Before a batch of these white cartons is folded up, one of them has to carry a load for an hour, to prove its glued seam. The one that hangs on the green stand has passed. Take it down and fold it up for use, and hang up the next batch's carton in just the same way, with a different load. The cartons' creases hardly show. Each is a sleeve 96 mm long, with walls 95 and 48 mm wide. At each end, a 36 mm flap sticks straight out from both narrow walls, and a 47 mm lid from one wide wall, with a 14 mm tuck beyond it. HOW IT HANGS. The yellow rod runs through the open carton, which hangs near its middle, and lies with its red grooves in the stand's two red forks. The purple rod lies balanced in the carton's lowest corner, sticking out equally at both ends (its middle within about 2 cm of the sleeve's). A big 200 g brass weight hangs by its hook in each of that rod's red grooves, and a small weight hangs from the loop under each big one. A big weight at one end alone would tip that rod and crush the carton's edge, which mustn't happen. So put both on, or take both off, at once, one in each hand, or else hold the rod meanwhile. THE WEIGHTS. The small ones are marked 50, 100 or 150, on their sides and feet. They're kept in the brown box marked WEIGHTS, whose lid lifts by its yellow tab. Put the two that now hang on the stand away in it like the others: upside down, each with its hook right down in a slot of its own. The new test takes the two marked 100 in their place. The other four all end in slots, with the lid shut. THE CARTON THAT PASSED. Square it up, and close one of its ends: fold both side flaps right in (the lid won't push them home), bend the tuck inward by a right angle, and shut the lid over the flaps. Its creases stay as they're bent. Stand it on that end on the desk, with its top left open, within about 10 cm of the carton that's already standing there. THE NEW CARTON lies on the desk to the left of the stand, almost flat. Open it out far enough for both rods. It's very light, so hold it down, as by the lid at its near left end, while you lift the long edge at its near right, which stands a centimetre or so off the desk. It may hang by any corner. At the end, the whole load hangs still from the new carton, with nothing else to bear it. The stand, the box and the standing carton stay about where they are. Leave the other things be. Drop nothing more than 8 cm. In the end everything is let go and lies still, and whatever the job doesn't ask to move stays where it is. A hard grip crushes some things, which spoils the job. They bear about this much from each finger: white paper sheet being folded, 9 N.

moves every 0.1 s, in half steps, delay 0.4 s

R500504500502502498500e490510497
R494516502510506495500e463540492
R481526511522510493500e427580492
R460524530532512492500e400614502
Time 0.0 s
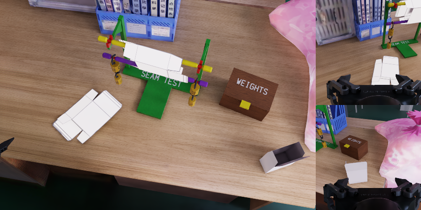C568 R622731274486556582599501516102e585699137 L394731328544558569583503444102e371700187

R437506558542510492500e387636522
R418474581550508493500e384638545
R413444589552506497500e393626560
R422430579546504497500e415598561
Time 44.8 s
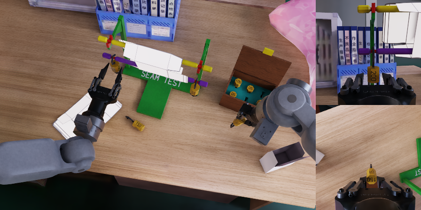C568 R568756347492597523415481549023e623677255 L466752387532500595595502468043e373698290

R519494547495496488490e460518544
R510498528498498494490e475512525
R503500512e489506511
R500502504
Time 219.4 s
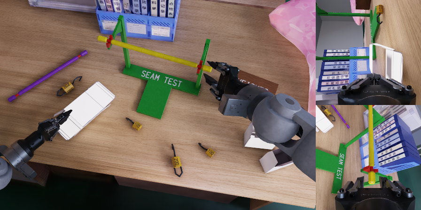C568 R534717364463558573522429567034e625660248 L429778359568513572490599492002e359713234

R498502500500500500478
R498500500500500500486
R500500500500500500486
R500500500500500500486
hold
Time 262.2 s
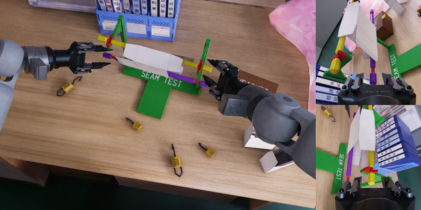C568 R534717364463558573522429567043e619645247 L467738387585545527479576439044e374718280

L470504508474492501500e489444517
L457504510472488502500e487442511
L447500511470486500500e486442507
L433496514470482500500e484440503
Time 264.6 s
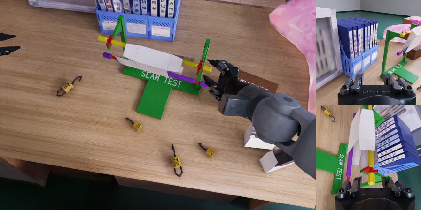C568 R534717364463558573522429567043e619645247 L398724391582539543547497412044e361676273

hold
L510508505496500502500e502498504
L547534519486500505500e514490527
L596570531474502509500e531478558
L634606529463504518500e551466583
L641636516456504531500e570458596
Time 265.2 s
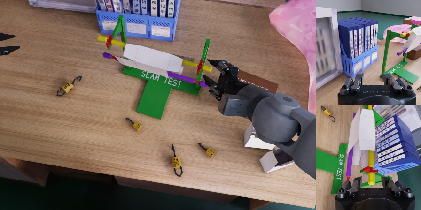C568 R534717364463558573522429567043e619645247 L399724392581539543548496412044e362675276

L628660495454502543500e586450601
L593670473455500555500e602446596
L543664451458500566500e611444588
L495636446466498572500e616446574
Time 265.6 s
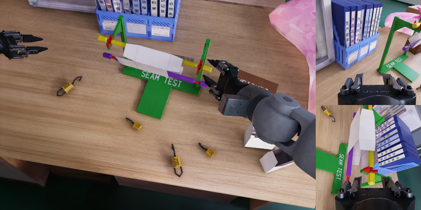C568 R534717364463558573522429567043e619645247 L421745399575559531550481415044e372670289

L455600450476498569500e611450556
L431566456484500563500e596458541
L430536468489500551500e576468526
L455514481494500530500e545480513
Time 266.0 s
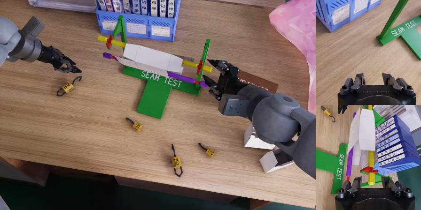C568 R534717364463558573522429567043e619645247 L432777392539592510561483422044e392659307

L479504491499500512500e516492503
L494502494
L502502496
hold
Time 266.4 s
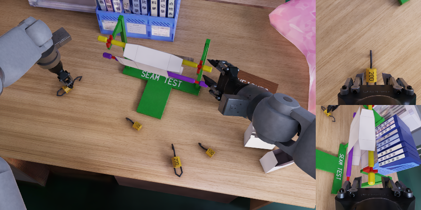C568 R534717364463558573522429567043e619645247 L420785386504600502564499423044e408653314

hold
R502500500500502502500e502502500
R502500502498506508500e502504498
R506502500495514514500e504508498
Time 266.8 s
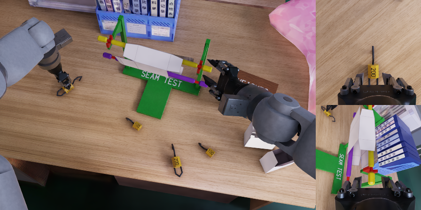C568 R534717364463558573522429567043e620645247 L419785386503600503564500423044e410652314

R512502499491522521500e508510496
R514506497489526525500e508512494
R520512495487530525500e510514493
R525520489483532525500e512516493
R527526482481532525500e512516491
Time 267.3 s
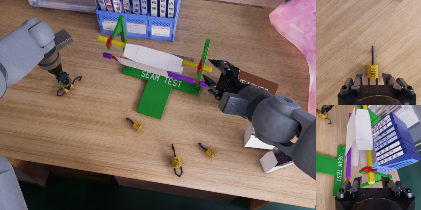C568 R534717364464557574535435567043e620646247 L419785386503600502564500423044e410652314

R531532478479534521500e512516491
R530536470477532519500e510516491
R526536466479528517500e510516491
R526536466481524513500e510514491
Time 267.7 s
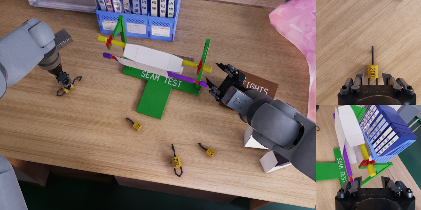C568 R539721362471560575561451563043e622648246 L419785386503600502564500423044e410652314

R518534469482520509500e508512494
R515526475486516507500e506510496
R507514484492508504500e504506496
R506506494e502502496
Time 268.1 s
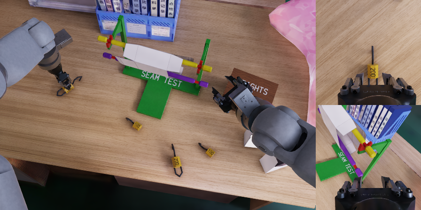C568 R545728356478568570578469554043e623651244 L419785386503600502564500423044e410652314

R504502498
hold
hold
hold
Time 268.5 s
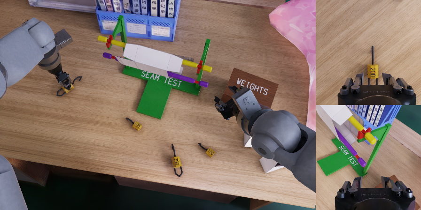C568 R546732352481572567583475550043e624652244 L419785386503600502564500423044e410652314

hold
hold
hold
R498504502498502500500e498500506
R492518504494506502500e493506520
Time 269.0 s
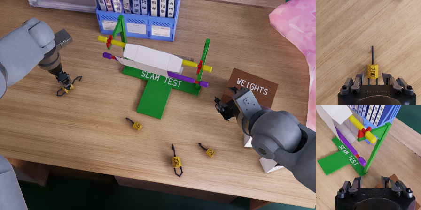C568 R546732352481572567583475550043e624652244 L419785386503600502564500423044e410652314

R482538505490510503500e486516541
R474562503484516505500e481526559
R464582494478520505500e474538574
R455598483472522506500e467552582
R444610467468522506500e461566584
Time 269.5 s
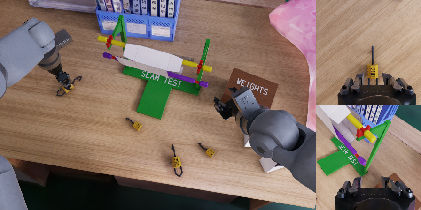C568 R546735353483574565586478547043e623654248 L419785386503600502564500423044e410652314

R437616449464522502500e455576583
R430616428458520500500e450586579
R425606412458516500500e448590569
R428594404458514500500e449590555
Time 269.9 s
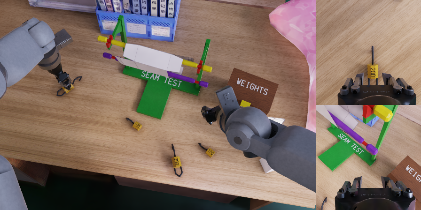C568 R538754349491585552593490534043e617664262 L419785386503600502564500423044e410652314

R430578402460510500500e450584545
R439558411466506498500e456574533
R452538429474502499500e465558522
R468522458484502501500e479536511
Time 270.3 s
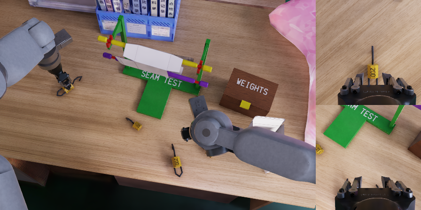C568 R525776331497597524597497523044e608679276 L419785386503600502564500423044e410652314

R487508487494502500500e490514505
R494502500
hold
hold
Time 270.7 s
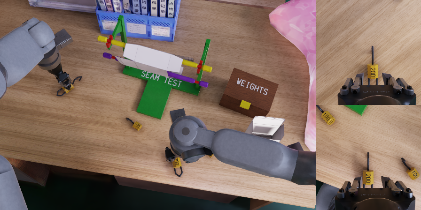C568 R516784316499600505598500520044e601691281 L419785386503600502564500423044e410652314

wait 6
L500512500e506506504
L502534502500498500500e515520513
L498540502e515524513
L494522502e508514508
L496502504
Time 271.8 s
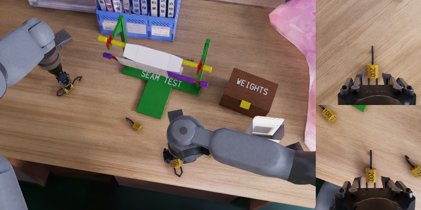C568 R516785316499600505598501519044e600692281 L419786385503600502564500424044e410653315

L498496506
L498498504
L498498504
L498498502
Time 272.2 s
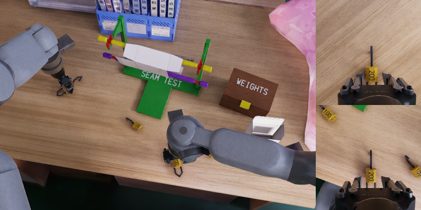C568 R516785316499600505598501519044e600692281 L419792385503600502565500424044e412655316

hold
hold
R500512500e498504500
R500536498e494512502
R502546496e492514502
R502528494e496508502
R502508498
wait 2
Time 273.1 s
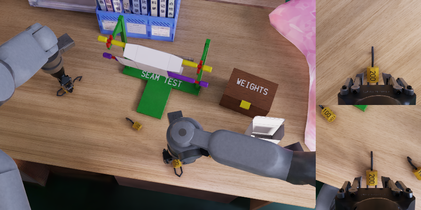C568 R515790316498600505598501520044e600693282 L419791386503600502565500424044e412655316

hold
R502500500500500500460 L500500500500500500460
R502500500500500500460 L500500500500500500460
R502500500500500500468 L500500500500500500468
R502500500500500500474 L500500500500500500474
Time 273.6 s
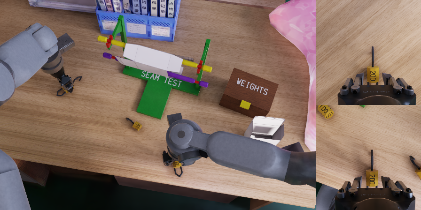C568 R515791316498600505598501519044e599694282 L419791386503600502565500424044e412655316

R502500500500500500474 L500500500500500500474
R502500500500500500474 L500500500500500500474
hold
hold
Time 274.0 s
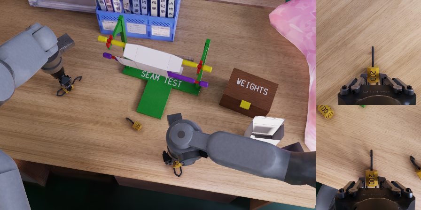C568 R515791316498600505598501519027e599693282 L419791386503600502565500424027e413654316

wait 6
R500488500 L500488500
R500476500 L500476500
R496472502e495452510 L500474502e524476501
R494474506510500503490e504450504 L506476500508498494490e510466491
R499476510520500503490 L512476497513498489490
R496478502522500505490 L514476493515498485490
R494484500516500503490 L514486491509498487490
R494482498514498503490e512482491 L516484491509498487490
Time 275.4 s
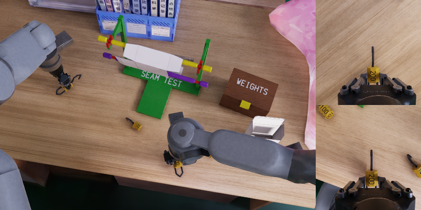C568 R516787317498600507598500519027e600689282 L420787386505600505565501424027e412651315

R496478504520500505490e515482489 L518478497513498485490e464478472
R496476506522500505490 L520474495515498483490e456478466
R494484498514500505490 L514484493509500489490
R494484500516500505490 L516484491509498487490
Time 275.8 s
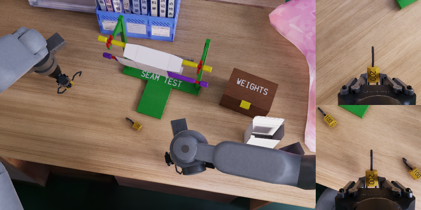C568 R516784317497598520598500519027e604686279 L422783386514598515567502426027e405645309

R496480504520500505490 L518476497515498485490
R494480498520500505490 L518474495517498483490
R496486498514500503490e508490494 L516484493511500487490e454506469
R496486496514500503490e506490494 L516484493509498489490e452512467
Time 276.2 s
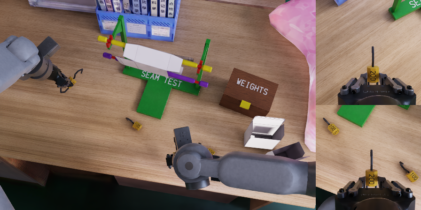C568 R517780319494594535598499518027e607685277 L425779385523594524568502427027e397642303

R496478506522500505490 L520476499513498485490
R496478504522500505490 L526470499517498483490
R498488498512500503490 L516480497511498489490
R498486500514500503490 L518484493511500489490
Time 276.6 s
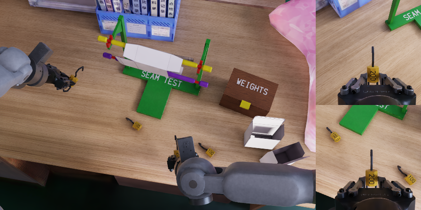C568 R517777320493588547599499517027e609685275 L427775384531589533570502429027e388642297

R498480508520502505490 L520478499517498485490e450528459
R498482502520502505490e500496500 L520478493517496483490e443536451
R498488500514500503490e496490504 L520482495511498487490
R496484504516500501490 L522478497511498489490
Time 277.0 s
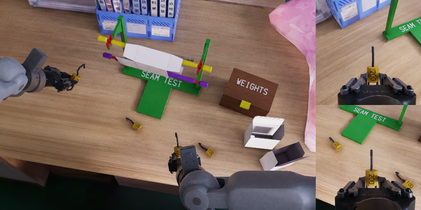C568 R517773322491580559599499517027e610685273 L431770385539581543571503430027e379645289

R497478512520502503490 L522476499515496489490
R494480508520502505490 L524478493517496487490e457546456
R496488504514500503490 L522484495513498489490e464546464
R496488504514502501490 L524484497513496487490
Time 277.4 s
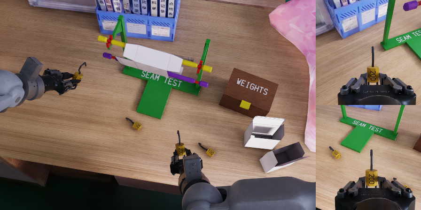C568 R518770323491572569599499515027e611685273 L434766384545573552574503432027e371651282

R499480514520504503490e485502517 L526474501517494487490
R497482512520502503490e483502517 L528478492517494487490
R499486510514502501490 L524484493512496491490e478544471
R499486514514504501490 L524486495512496491490e480546473
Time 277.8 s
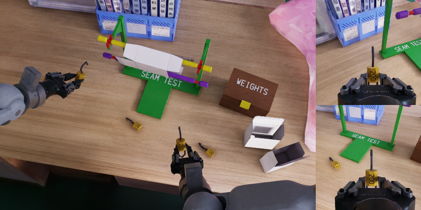C568 R519767326492562578599498512027e610686273 L437763384548563561576504435027e364658275

R499482522518506501490 L524480499515494489490
R501484522518506501490 L528482494515494489490
R501486520516506501490 L528484492516494491490
R503488522514506501490 L526486493514494493490
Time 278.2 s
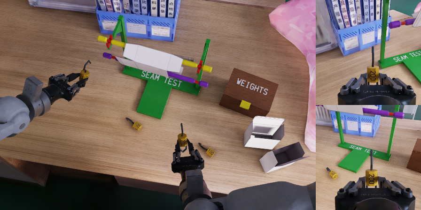C568 R520763328493551586600498510027e608688276 L441760383549552569580505440027e361665270

R501486526514506501490 L526488493512494493490
R503484526514508499490e519590455 L526488495514494493490
R501484526514508499490e528620432 L526488495514496491490
R513496521510510503490 L524492493510496493490
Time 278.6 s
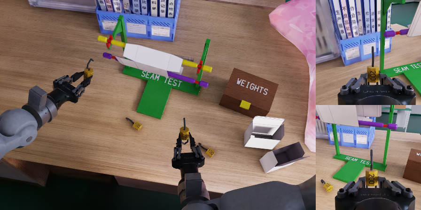C568 R521760333497540592600497504027e606694275 L445757382548541577583506445027e360669270

R509490524512508503490 L522490495510496495490
R507484526512508501490e500570458 L526486495512496493490
R509486526512510501490e496572458 L526488495514494493490
R510488528514510501490 L528490492514494493490
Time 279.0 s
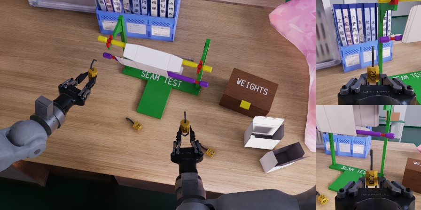C568 R522757338502531595600496500027e608709268 L449755381546532583587506450027e362669275

R507488526512508501490 L526492493510496493490e509524522
R503486526512508501490e485544479 L524492493510496493490e505532512
R503482524514508501490e485550475 L518490495512494493490
R503490522510508501490 L524490495510496493490
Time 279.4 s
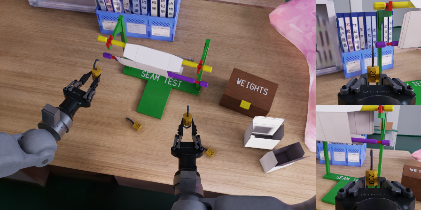C568 R524754342507521597600496494027e607720262 L453753381542522588589506455027e366669282

R503488522510506501490 L522490497510498493490e509526516
R503484522510506501490e485536477 L520490497510498493490e502534508
R503488518510506501490e484546467 L510494497508494496490
R501496512506504502490 L512494499506496498490
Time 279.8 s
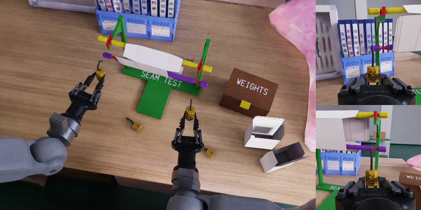C568 R525752347512513598599496488027e605727258 L456751380539514591591505460027e368673287

R501494512506502502490 L516494499506500496490e500524502
R499488514508502502490e487532475 L514492497506500496490e496530494
R499488514506504502490e482542467 L506494500506496498490
R503496510504504502490 L508492502506496498490
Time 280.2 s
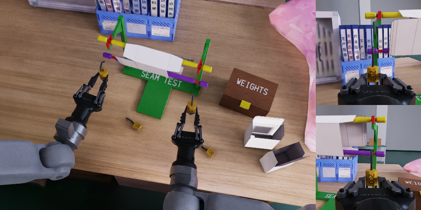C568 R526751350516507598599497484027e602733255 L458750379537508593593505463027e370678289

R501490512506504502490 L514494499506500496490e502524500
R501490512506504502490e483532475 L510494499506500498490e496528492
R499490510506502502490e478538465 L504496502504498498490
R502498508 L506494502504498498490
